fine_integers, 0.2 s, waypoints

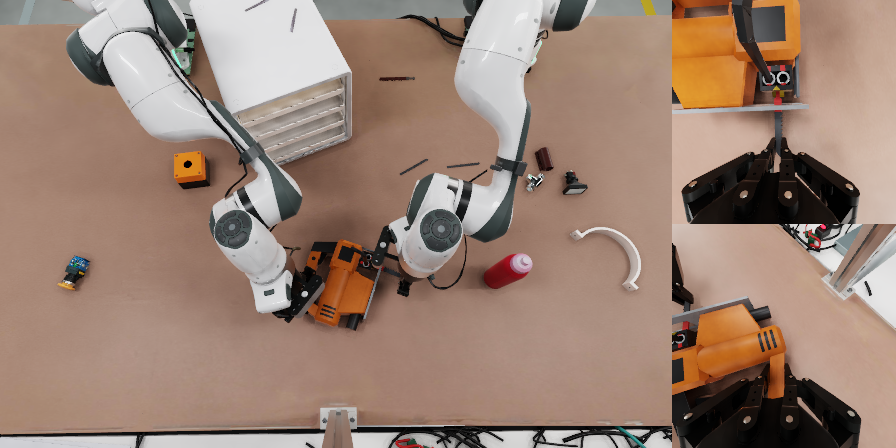R 726 -61 47, 23 30 -93, 80 -61 0, 25. L 658 180 34, 0 -1 -100, -93 38 0, 11. Camera 868 15 1010, -34 -1 -94, 1 100 -1
72629,-6106,4679,-26215,-13000,-5159,2476,65768,18002,3368,17502,-25963,152,1138

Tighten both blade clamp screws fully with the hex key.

72469,-5967,4673,-26231,-12907,-5105,0,64810,16543,3065,17894,-25837,-50,34
